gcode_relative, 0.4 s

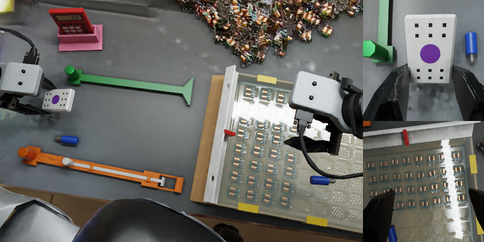R 311 -75 141, -12 48 -87, 98 20 -2, 78. L 159 327 54, 20 -55 -81, -94 -34 0, 42. Camera 100 17 724, 20 11 -97, 47 -88 0

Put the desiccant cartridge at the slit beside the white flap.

T1 G91 G1 X-1.1 Y0.6 Z-0.5 A0.0 B0.0 C0.0 S79.8
T2 G91 G1 X7.4 Y-21.7 Z0.5 A-1.1 B-1.0 C-1.6 S29.6
